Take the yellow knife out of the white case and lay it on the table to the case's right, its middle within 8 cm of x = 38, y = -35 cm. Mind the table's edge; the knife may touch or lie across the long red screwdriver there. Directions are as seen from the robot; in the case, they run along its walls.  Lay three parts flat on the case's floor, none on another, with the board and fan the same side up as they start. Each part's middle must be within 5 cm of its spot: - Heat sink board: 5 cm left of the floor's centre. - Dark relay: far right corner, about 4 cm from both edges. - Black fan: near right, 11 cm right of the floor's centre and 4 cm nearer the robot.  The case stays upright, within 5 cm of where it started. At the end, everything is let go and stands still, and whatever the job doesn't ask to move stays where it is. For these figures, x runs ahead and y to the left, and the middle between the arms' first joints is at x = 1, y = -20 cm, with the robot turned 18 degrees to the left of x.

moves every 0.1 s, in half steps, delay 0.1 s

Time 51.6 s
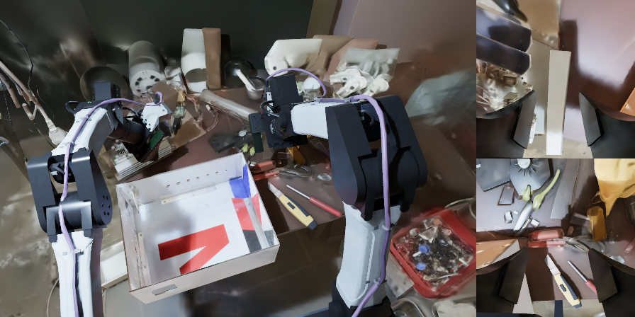C556 R524676384488584552598501521086 L435687388543583537561504421060

R466536575504540498500 L503538501
R469540567501538497500 L503534501
R469546561498538496500 L503526503
R469552556496538495500 L503520501
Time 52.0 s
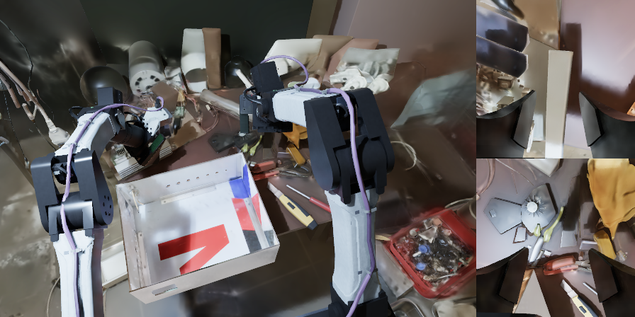C556 R516675400497581559600503502086 L435691388543583537561504421060

R481552540496530495500 L504516500
R483556530493528494500 L504514498
R487558524490528493500 L504514498
R487554528493524494500 L504516498
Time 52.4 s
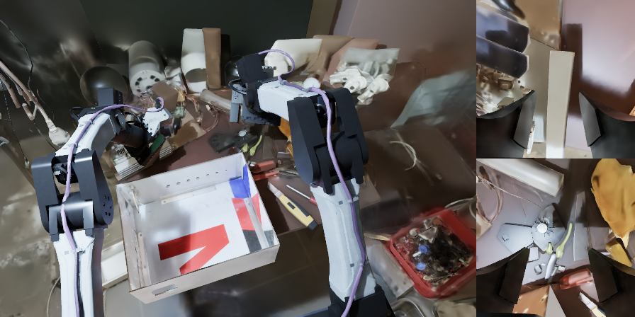C556 R511676407503580560599504490086 L435691389543582537561504421060

R487558519492522493500 L504512498
R491560509490518492500 L503506501
R491560509491516491500
R495560503491514491500
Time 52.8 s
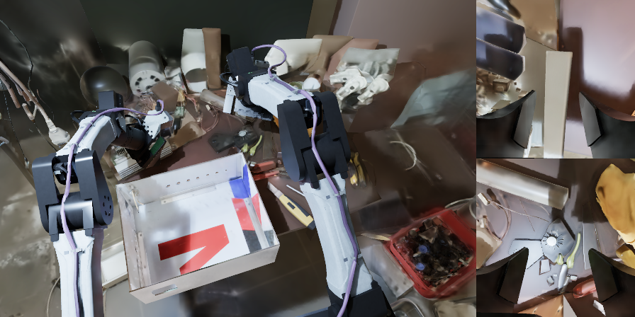C556 R507676415509579560598505479086 L435693388544582537561504421060

R499560498491510491500
R500558500491510491500
R499558503491510491500
R497558503492510493500
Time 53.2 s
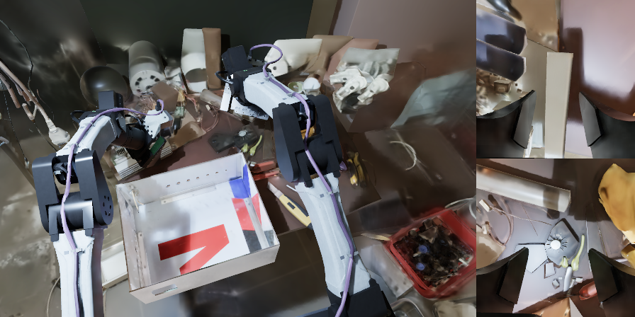C556 R505677416511580559597505475086 L435693389544581538561504421060

R496560500491508491500
R498560492491506491500
R502558490491504491500
R505558487491504491500
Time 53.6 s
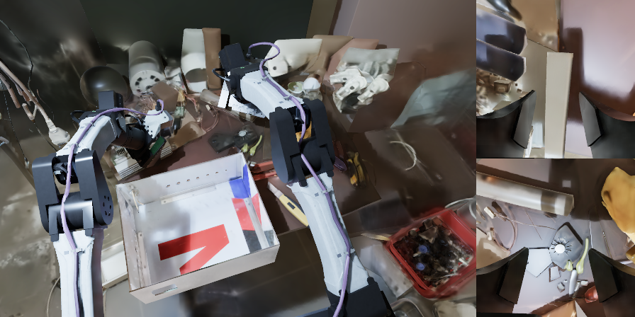C556 R504677419513580559596505472086 L435693389544581538561504421060

R505556491493502490500
R504556494494502492500
R504554494494502492500
R501550493494502492500
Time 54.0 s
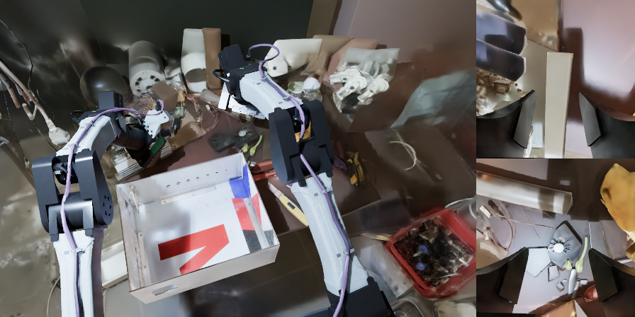C556 R504679418514581557596504471086 L435693389544581538561504421060

R500532496497502495500
R500510500
R500492504
R503490505
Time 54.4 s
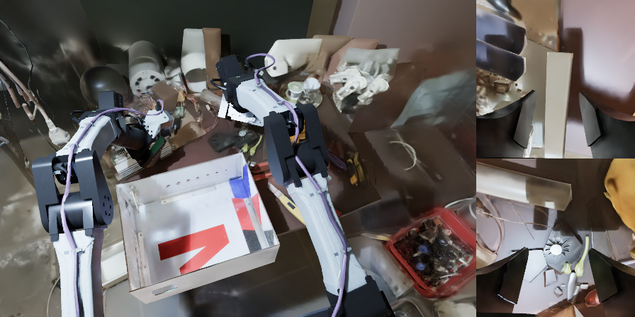C556 R504685416517582555596500470086 L435693389544581538561504421060

R501490506
R500490504
R500492504
R500492504
R500492504
R500492504
R500492504
R502492504
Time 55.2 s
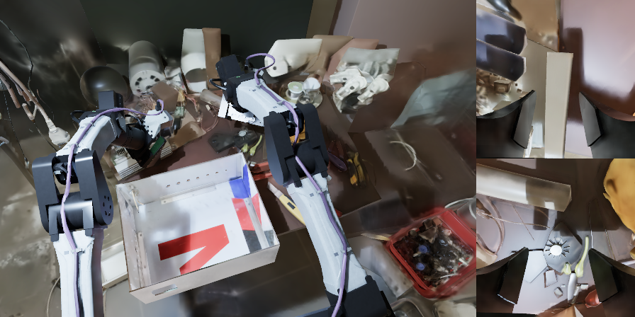C556 R504685417518582555595500470086 L435693389544581538561504421060

R501494502
R501492502
R500494500
R500494500
R500494500
R500494500
R500494500 L499500498498500501460
